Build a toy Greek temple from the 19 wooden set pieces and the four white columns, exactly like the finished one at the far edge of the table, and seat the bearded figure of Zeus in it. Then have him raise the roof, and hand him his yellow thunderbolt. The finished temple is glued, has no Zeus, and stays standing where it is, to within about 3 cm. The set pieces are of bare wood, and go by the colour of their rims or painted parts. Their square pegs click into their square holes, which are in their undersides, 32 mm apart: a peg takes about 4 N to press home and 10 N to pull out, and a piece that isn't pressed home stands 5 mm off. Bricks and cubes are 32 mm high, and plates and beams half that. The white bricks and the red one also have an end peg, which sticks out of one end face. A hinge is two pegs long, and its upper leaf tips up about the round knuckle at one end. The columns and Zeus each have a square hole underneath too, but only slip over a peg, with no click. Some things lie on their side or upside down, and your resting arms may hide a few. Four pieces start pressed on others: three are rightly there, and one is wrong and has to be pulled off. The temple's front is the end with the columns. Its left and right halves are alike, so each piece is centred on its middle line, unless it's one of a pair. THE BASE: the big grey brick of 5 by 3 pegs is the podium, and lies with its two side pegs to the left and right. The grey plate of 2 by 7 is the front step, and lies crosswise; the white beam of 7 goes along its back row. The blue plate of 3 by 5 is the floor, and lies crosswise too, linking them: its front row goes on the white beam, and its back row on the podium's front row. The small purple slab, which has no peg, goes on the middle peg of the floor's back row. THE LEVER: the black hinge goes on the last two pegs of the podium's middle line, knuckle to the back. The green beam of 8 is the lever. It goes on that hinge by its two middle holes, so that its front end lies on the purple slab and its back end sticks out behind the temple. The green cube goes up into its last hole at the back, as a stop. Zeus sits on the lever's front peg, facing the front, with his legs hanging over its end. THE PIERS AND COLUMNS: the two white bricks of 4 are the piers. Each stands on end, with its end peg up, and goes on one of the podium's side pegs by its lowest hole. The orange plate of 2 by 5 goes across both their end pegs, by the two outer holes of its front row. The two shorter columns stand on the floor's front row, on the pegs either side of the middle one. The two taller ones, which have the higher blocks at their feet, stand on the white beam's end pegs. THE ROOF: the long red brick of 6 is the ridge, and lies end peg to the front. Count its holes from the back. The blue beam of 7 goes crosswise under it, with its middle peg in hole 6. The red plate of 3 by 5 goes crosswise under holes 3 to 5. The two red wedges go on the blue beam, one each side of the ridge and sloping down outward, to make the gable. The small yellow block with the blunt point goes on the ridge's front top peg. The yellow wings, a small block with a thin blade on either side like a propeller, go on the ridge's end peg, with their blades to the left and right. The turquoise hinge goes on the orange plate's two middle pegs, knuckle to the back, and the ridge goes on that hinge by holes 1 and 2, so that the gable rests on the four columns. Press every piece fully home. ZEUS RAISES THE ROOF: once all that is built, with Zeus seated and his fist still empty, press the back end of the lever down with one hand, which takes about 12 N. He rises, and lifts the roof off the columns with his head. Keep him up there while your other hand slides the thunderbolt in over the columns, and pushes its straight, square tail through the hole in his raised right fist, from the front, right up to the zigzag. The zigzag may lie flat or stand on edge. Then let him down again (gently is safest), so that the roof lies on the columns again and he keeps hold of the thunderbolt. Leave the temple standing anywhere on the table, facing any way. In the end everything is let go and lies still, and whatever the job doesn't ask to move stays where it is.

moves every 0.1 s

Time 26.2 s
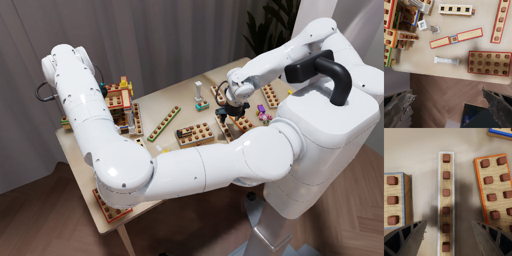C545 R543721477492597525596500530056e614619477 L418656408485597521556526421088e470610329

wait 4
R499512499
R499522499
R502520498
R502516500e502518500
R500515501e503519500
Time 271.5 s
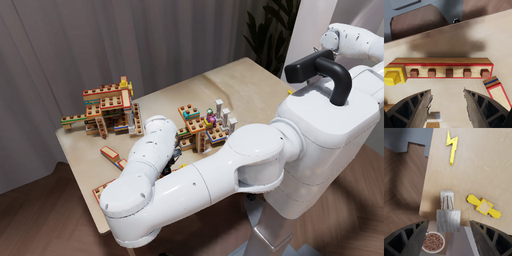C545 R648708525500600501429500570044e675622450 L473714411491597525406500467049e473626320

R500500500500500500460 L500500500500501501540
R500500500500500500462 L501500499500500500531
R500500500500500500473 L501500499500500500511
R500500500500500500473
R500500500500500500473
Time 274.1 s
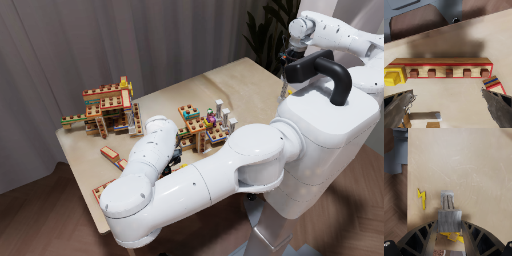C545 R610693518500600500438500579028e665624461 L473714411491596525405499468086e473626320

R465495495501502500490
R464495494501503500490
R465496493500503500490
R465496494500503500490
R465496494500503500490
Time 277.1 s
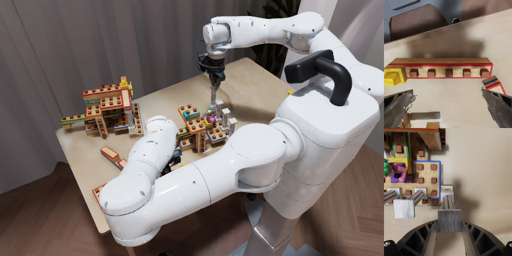C545 R527694503500600500462501592028e598612474 L473714410491596525405499468086e472624320

R496505499e494494497
R500501503
R500499502
R499498500
R499498500
hold
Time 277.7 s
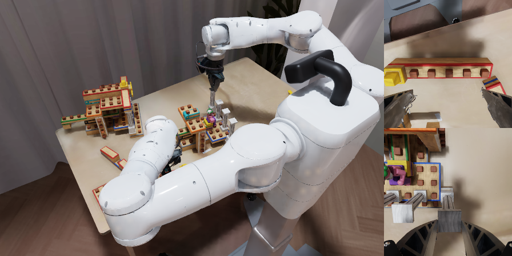C545 R526695504501600500462500593028e596611473 L473714410491596525405499468086e472624320

hold
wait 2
R501503499501500500490
R501506499
R502506498501500500490
R501507498
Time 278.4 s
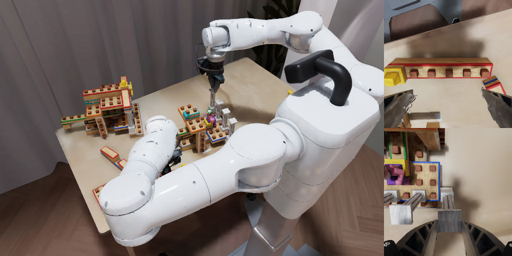C545 R527696504501600502462499592028e597611473 L473714410491596525405499468086e472624320

R500508499
R500507499
R500503499e499496499
Re499495499
hold
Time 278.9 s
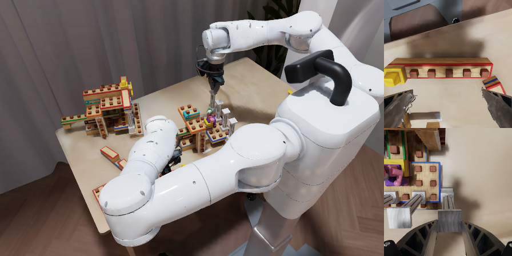C545 R527698503500600501462499593028e596611473 L473714410491596525405499468086e472624320

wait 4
R500503500
R499506500
R500507500
R501505500
R501504500
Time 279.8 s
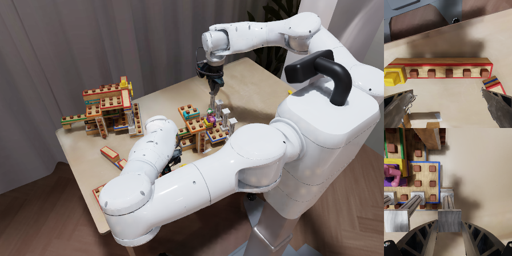C545 R527700503501600502462499592028e596612473 L473714410491596525405499468086e472624320

R501504499
R501503499
R500500500
hold
hold
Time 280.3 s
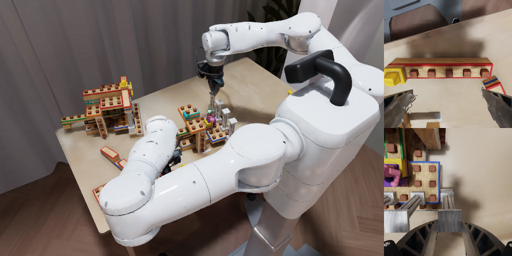C545 R527700503501600502462499592028e596612473 L473714410491596525405499468086e472625320

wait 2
L499513501
L498523502500500499500
L498520499
L497516500
L498516501
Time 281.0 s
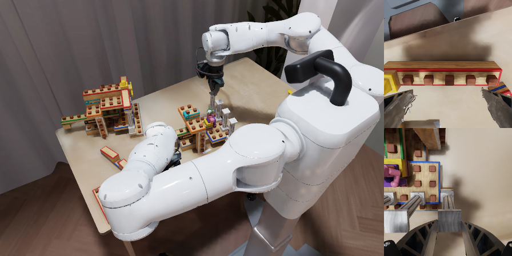C545 R527700503501600502462499592028e596612473 L473722412492596525405500468086e471626323

L499515499
L499509499
L499507500
L499508500
L499509499
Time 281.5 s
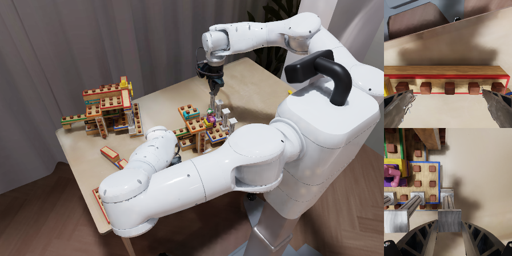C545 R527700503501600502462499592028e596612473 L473726412492596525405500468086e470627326

L499508499
L499508500
L499508500
L499506500
L499503499
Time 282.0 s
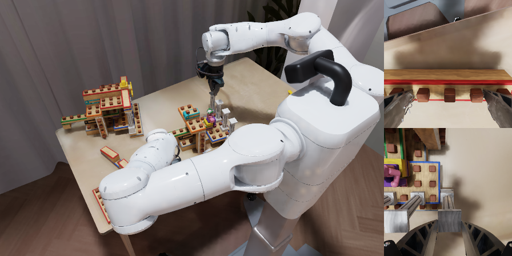C545 R527700503501600502462499592028e596612473 L472729412492597525405500468086e470628327

hold
hold
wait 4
R500500500500500500514 L499500500499500500460
R500500500500500500513 L499500500499500500460
R500500500500500500510 L500500500500500500460
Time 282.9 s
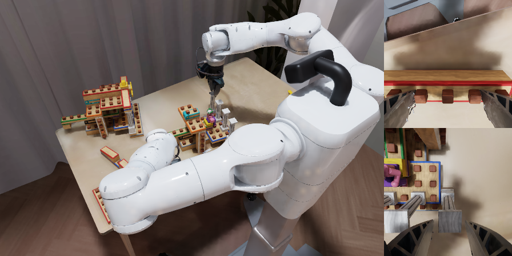C545 R527701503501600501462499592039e596612473 L472730412492597524405500468078e470628328

L500500500500500500460
L500500500500500500460
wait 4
R501485501501501500500
R501470501501503501500
R500474503
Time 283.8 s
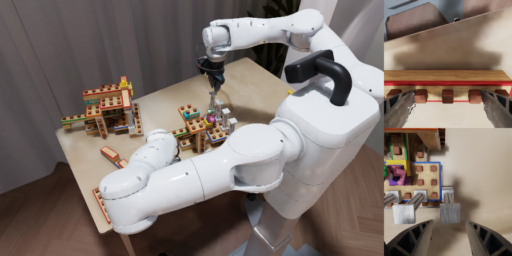C545 R527694503500600502464498593039e598609473 L472730412492597524405500468078e470628327

R514487507501506501500 L500494500
R529494509500510501500 L500489500
R532492512501512502500 L499485502
R530496510501512503500 L498485502
R531501510501512503500e534497503 L497485501
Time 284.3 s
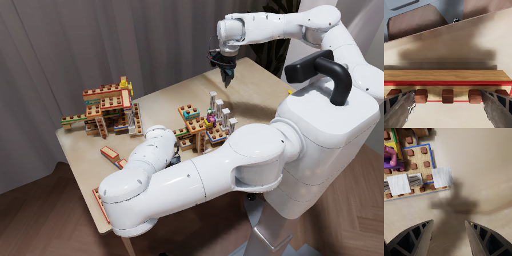C545 R539691508498600504480496598039e610607476 L472725412492597524405500468078e470627326

R531504510500511502500e528490500 L497486501
R533504511501512501500 L492487498501498500490
R535505513502514502500 L486487495
R532505513502511501500 L486489495501498500490
R532506511501511501500 L484490495501497501490
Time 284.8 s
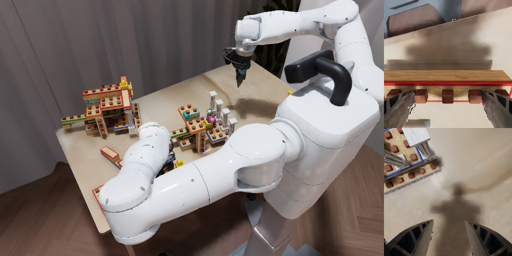C545 R556694513494600506504494600039e625602475 L467719409492597524406501465078e472625321

R533506511501514502500 L482489493
R529505510501512501500e518492495 L484490495500498501490
R528505509501511501500 L483492494500497501490
R532505512502513502500 L481494492501497500490
R528506509501512502500 L482495493
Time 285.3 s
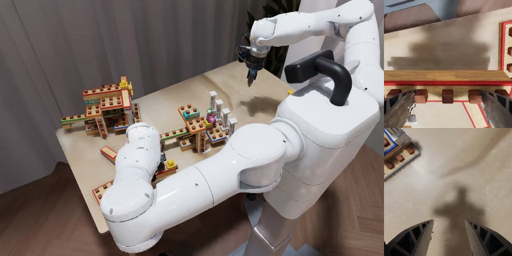C545 R570697519492599509527493596039e636601473 L459716405490597524408500461078e474624317

R526505508501512501500e516497495 L482495493500498501490
R530506510501514502500e518498494 L480494492500497500490
R527505510501511501500 L482494493
R527505508500511502500 L481495493501498501490
R530505510501514503500 L479495492501497501490
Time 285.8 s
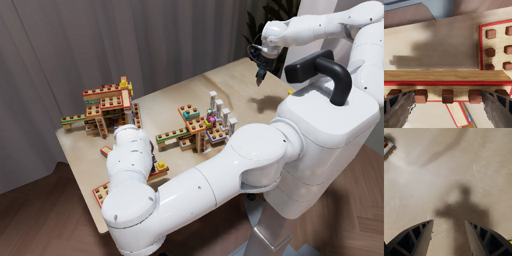C545 R584700523491599513548493588039e644602470 L450715401490597523409500458078e475623314

R527505509501512501500e513497494 L482496493500497501490
R525505507500511501500e509494494 L483496494501498500490
R531505512502513502500 L480496492501497500490
R528506510501511502500 L481496492500497501490
R525506508500511502500 L483496493500498501490
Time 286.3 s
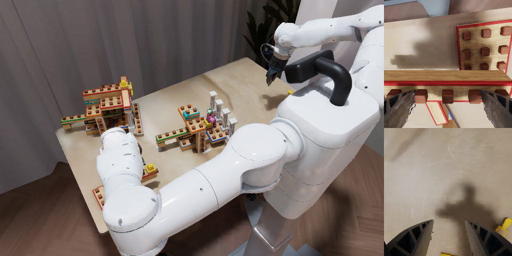C545 R597703528491598516565494576039e652603467 L442713397488597523411500454078e476623313

R529505511501514502500e510497494 L480496492501497500490
R528505509501512502500e506494494 L481496492501497501490
R530504510501511501500 L482497492500498501490
R532506512501514502500 L481497492500498500490
R529507510501512502500 L482497493
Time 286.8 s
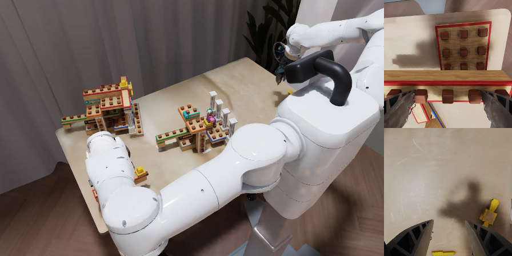C545 R610706532491598519580495560039e657604464 L434713392488597522413500451078e477623312

R528506510501511502500 L482497494501497501490
R531506511501513502500e506501496 L481498493
R530507511501513502500e504499497 L481498493501498501490
R532508511501512501500 L485502495
R532510511501512501500 L488506497500498500490
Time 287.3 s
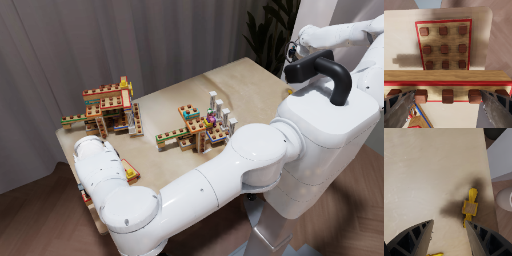C545 R624709538492597522590498543039e660606462 L426713389486596523415500448078e476623312

R530511510501511501500 L491508496
R521508506500507501500 L494506498
R514511504500505501500 L495506498
R509514504500505501500e492499506 L496506498501499500490
R507514502500504500500e490499507 L496505497
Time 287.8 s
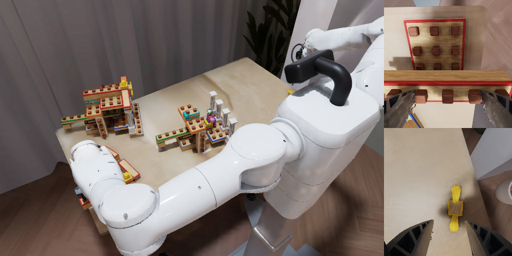C545 R633715541492597524595500530039e661608463 L423716387486596522416500446078e475623314

R508511502500503499500 L497504498
R507510501 L497503499
R505508502500502500500 L497503500
R503506502 L497503500500499501490
R503506502500502500500 L498503499
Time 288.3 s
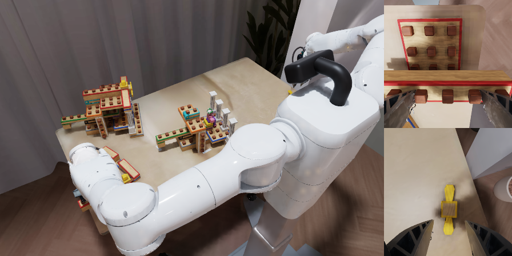C545 R636719542494597525597499526039e658609465 L421718386486596522417500445078e475624315

R503506502 L499503499
R502505502500502500500 L499502500
R501502501
hold
hold
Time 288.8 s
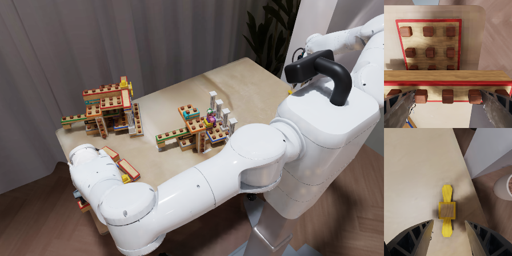C545 R637721543494597525597500524039e657610466 L421719386485596522417500445078e475624315

hold
L499503499
L499506497
L500508495
L500507496
L500504497
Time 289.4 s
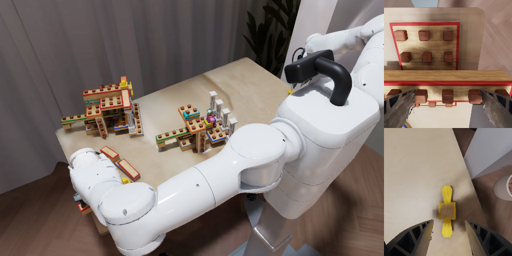C545 R637721543494597525597500524039e657610466 L421722385485596522417500445078e475624315

L500505499
L500507500
L500506500
L500503499
hold
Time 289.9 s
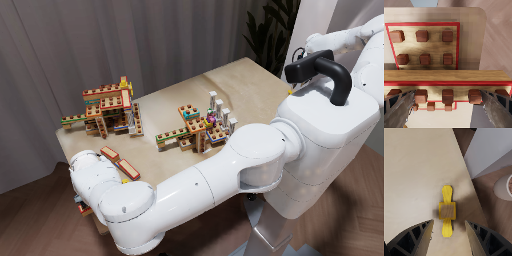C545 R637721543494597525597500524039e657610466 L420724385485596522417500445078e474624316

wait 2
L501502499
L501504498499500499490
L501505497
L502505496
L503507495498500500490
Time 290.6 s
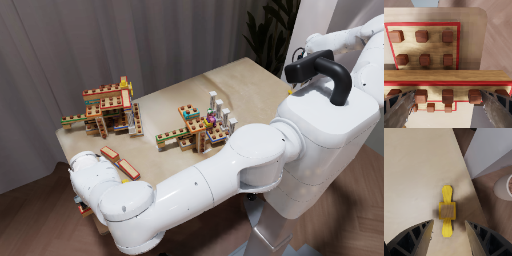C545 R637721543494597525597500524039e657610466 L420724385486596523417501445078e474625316

L503508494
L504509494497500499490
L504510493497500499490
L505511492497501499490
L505510492497500499490
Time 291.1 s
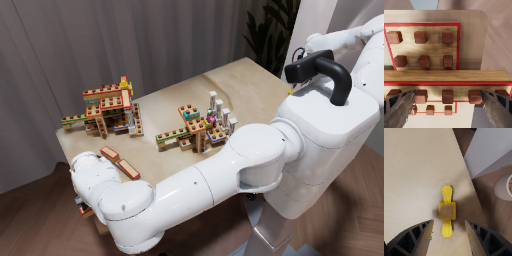C545 R637721543494597525597500524039e657610466 L421726384486597521417500444078e474625317

L500500500500500500490
L500500500
L499499501
L499498501
L499497502
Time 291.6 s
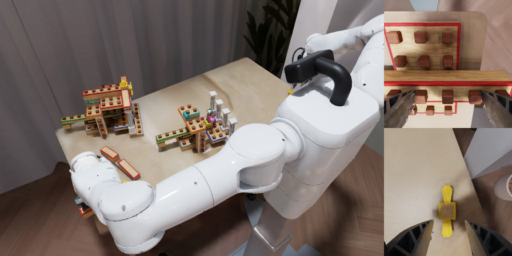C545 R637721543494597525597500524039e657610466 L421726384486597521417500444078e474625317

L499498502
L499498502
L499484503500499500490
L499470503
L493464519501495501490
L489465531501492501490
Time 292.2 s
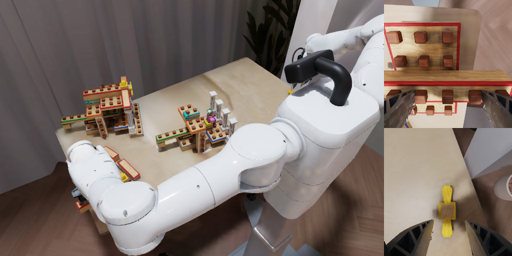C545 R637721543494597525597500524039e657610466 L419715388485597519420500440078e474624317

L489471538502492501490
L487480533501492501490
L490486529501494501490
L489488531501494501490
L487491533501493501490
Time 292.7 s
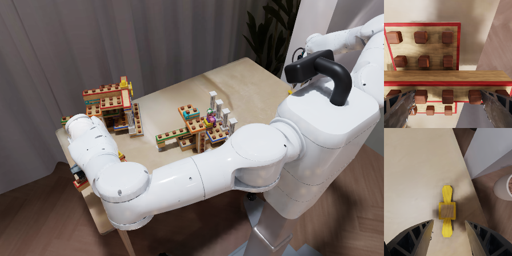C545 R637721543494597525597500524039e657610466 L414707404482597518429500430078e469624329

L488492532501493501490
L491505521500495501490
L493515513500497500490
L497519508500498499490
L496514505500498500490
